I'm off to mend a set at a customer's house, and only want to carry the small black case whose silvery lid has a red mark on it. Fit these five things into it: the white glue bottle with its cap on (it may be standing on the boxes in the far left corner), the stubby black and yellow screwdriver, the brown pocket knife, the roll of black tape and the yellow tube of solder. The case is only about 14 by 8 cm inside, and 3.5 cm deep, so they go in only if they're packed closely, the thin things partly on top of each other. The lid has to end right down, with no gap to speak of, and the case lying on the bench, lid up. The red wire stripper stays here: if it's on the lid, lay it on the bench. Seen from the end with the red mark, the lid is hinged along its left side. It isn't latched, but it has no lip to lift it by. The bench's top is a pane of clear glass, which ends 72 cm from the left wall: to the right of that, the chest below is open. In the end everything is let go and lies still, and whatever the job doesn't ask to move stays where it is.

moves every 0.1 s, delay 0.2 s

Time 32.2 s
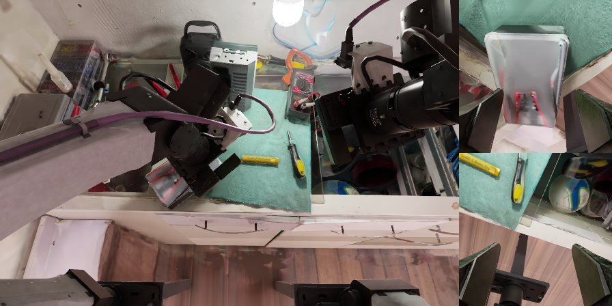C565 R550603304487591539595500532086 L479629305513596524561512421087

L498504506
L497502506499500498500
L497500505
L497499504
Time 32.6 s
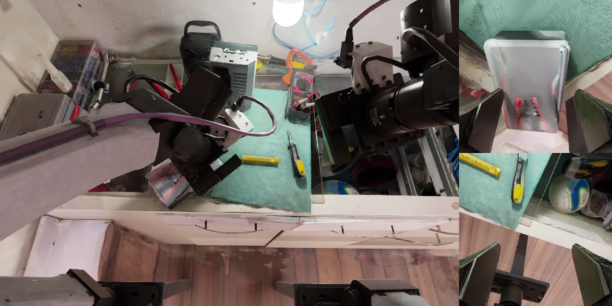C565 R550603304487591539595500532086 L479631306513596525559512420087

L499499503
L501498502
L501498502
L501498502
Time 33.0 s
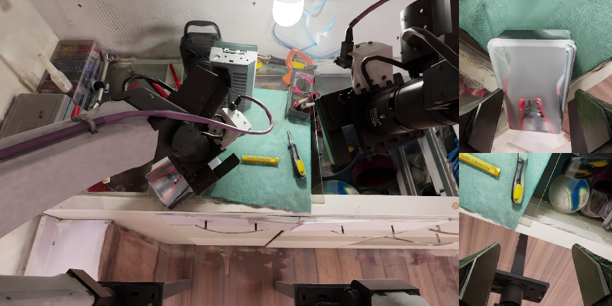C565 R550603304487591539595500532087 L478631307513596525559513420087

L501498502
L502498501
L502498501
L502498501
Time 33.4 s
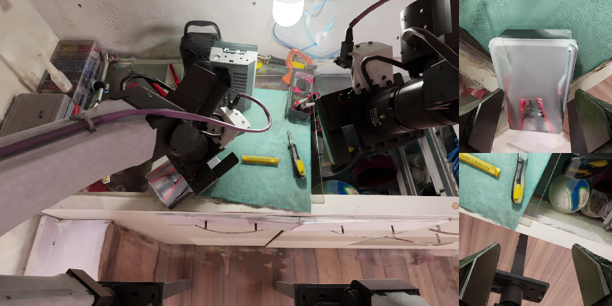C565 R550603304487591539595500532087 L478631307513596524560511421087

L501498501
L501498502
L501498502
L501498502
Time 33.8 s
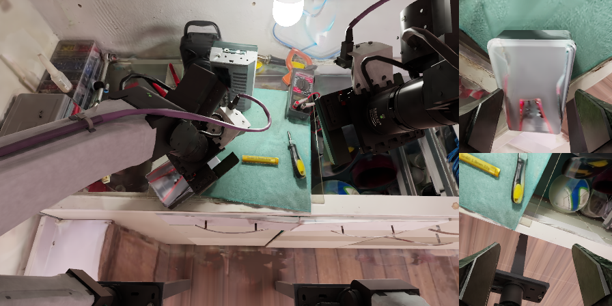C565 R550603304487591539595500532087 L478631307514596523560510421087

L501498502
L501498502
hold
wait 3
L498503500498499499500
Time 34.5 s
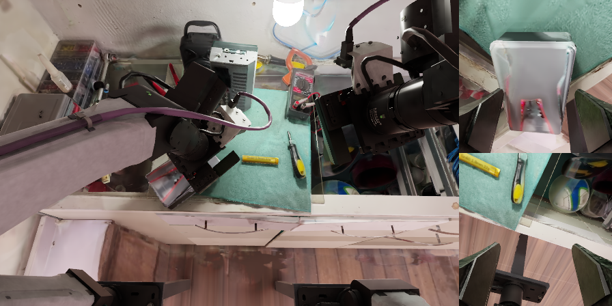C565 R550603305487591539595500532087 L478630307515596524560511421087

L497506501497499498500
L498506501497500498500
L500504500
L502503499499501499495
L501503498499501500495
L502503498
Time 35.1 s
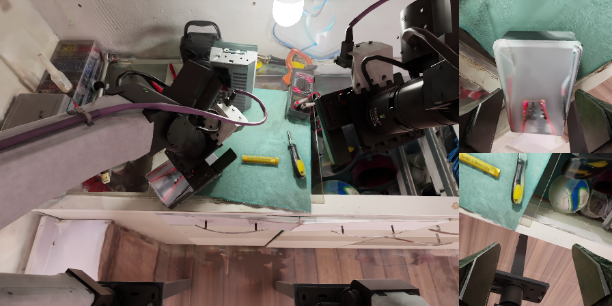C565 R550603305487591539595500532087 L477631308515596523561509421087

L501503498
L501503498
L501503498
L501503498499501500494
L501503498499501500494
L500503498499500500495
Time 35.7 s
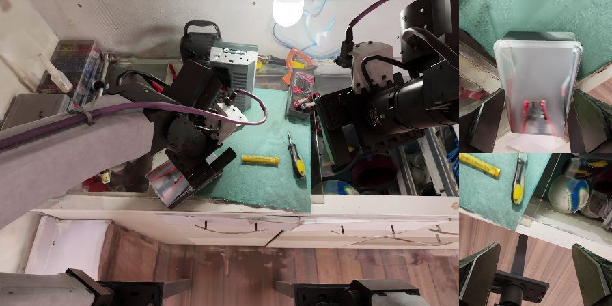C565 R550603305487591539595500532087 L477631308516596523561509421083

L499503498
L499503498
L499503498
L499501498495500498500
L498499498492500495500
L498497498486500490500
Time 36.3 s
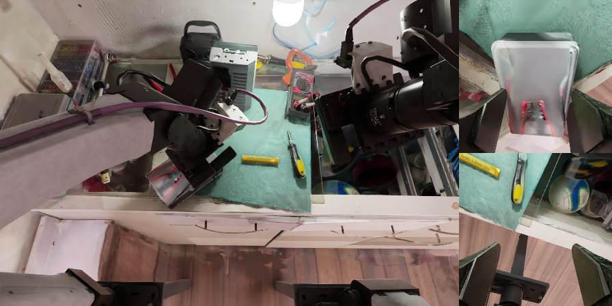C565 R550603304487591539595500532087 L478631308516596522561508421079

L497494497482500487500
L497493496479501485500
L497492493477502484500
L498491490476503483500
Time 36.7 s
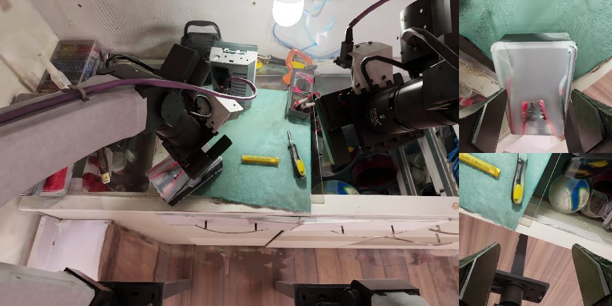C565 R550603304487591539595500532087 L477630311525596513562494422078

L498490488475503483500
L497491485474503483500
L497487485474503483500
L497483486475503483500
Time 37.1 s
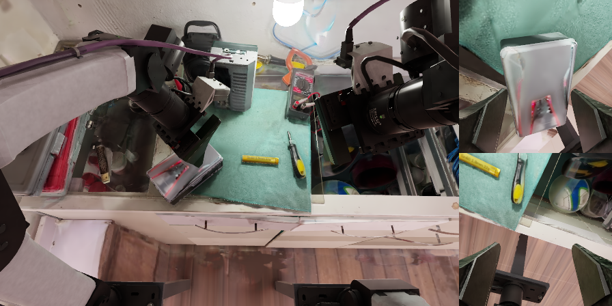C565 R550603304487591539595500532087 L476629314541591495559469426077

L498481486476503483500
L498482483478502485500
L498481481480502487500
L498481481484502491500
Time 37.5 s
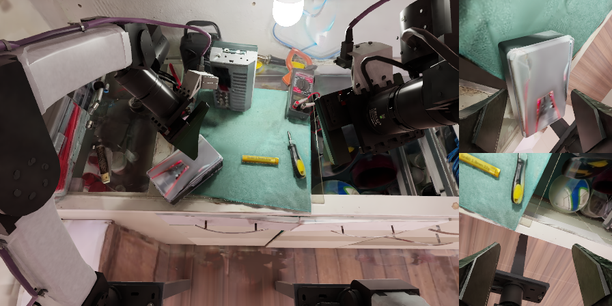C565 R550603304487591539595500532087 L475629317554581478552447433077

L498481483488501494500
L498483484490501497510
L499485484491500498510
L499488486492500499507
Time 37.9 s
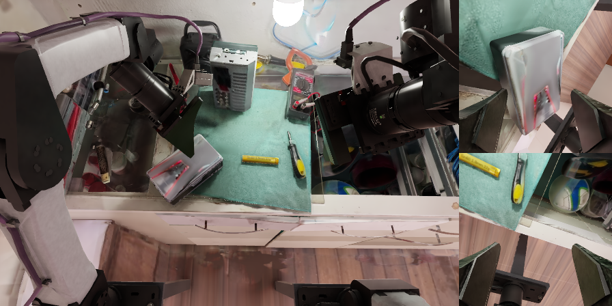C565 R550603304487591539595500532087 L474627316560574470546437437079

L498489486492499499500
L498490487493499499500
L498490487493499499500
L500490487497499502500
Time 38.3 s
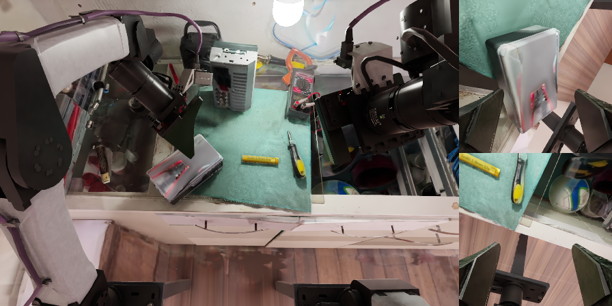C565 R550603304487591539595500532087 L475626315560574468545436437086

L502491487502499506500
L504492487509500510500
L504491488516499515500
L506491491521499517500
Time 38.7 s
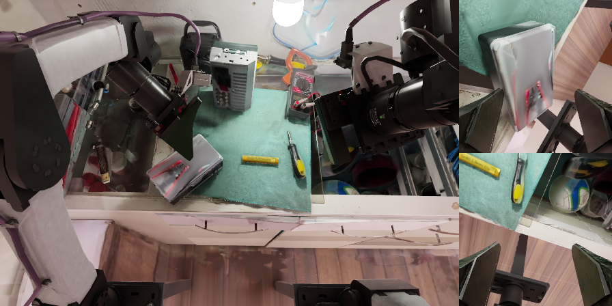C565 R550603304487591539595500532087 L474625313560573467546435439086

L506494494523498518500
L503499500524497519500
L501503505524496519500
L500505508525496519500
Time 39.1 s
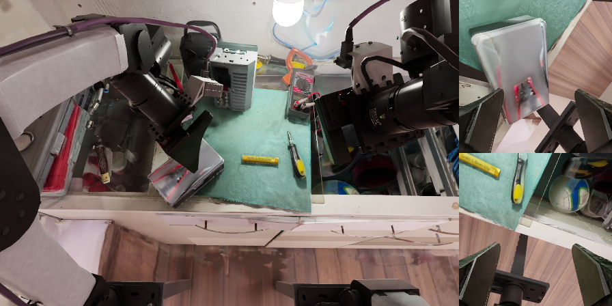C565 R550603304487591539595500532087 L477622307549584478551452429087

L500504510527495519500
L499504511528495518500
L498502514529495517500
L498501516527494515500
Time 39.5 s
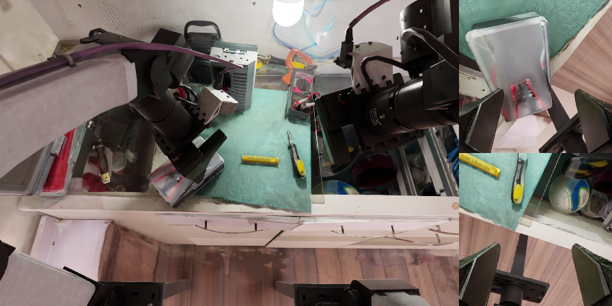C565 R550603304487591539595500532087 L478624304533594493556474421087

L497500518526494514500
L498498518521494509500
L498496517517494505500
L498493516514494502500
